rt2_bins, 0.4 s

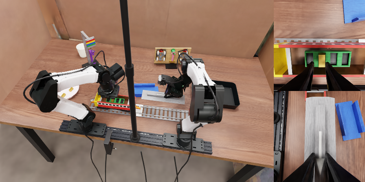R 187 -141 153, 1 49 -87, 100 1 1, 18. L 163 153 101, 25 -1 -97, 2 -100 2, 20. Camera -472 -96 919, 65 11 -75, 17 -99 0

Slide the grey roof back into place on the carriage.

0 128 128 128 128 128 128 214 129 136 141 112 149 175 190
